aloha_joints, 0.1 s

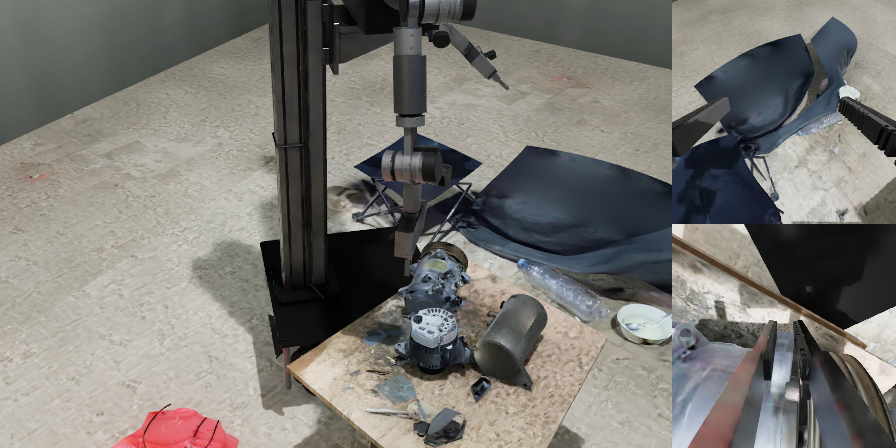R joints 88 -70 -146 -77 10 60 -99, 101 -247 65, 1 0 -100, 48 88 0, 14. L joints -78 -88 103 -100 17 43 -20, 586 399 285, 73 2 -68, 1 -100 -3, 92. Torso joints 666. Base. Camera -392 -1743 1281, 16 81 -56, 98 -20 0
[-1.364, -1.541, 1.800, -1.747, 0.298, 0.753, -0.351, 1.00, 1.541, -1.229, -2.548, -1.337, 0.177, 1.040, -1.723, 0.15, 0.666, 0.000, 0.000, 0.000]

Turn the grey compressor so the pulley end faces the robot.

[-1.364, -1.541, 1.800, -1.747, 0.298, 0.753, -0.351, 1.00, 1.541, -1.215, -2.564, -1.347, 0.182, 1.035, -1.754, 0.00, 0.666, 0.000, 0.000, 0.000]
